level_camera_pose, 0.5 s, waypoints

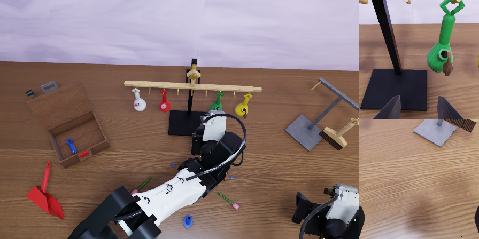R 360 665 131, 16 63 76, 98 0 -21, 96. L 99 696 350, 3 45 89, 100 1 -4, 36. Camera 849, 2 88 47, 100 -2 0
R590666283516563576598500479096 L525674338503545589600501496036

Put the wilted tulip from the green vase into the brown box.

R590667283516563576598500479096 L530670339504537593600500496038
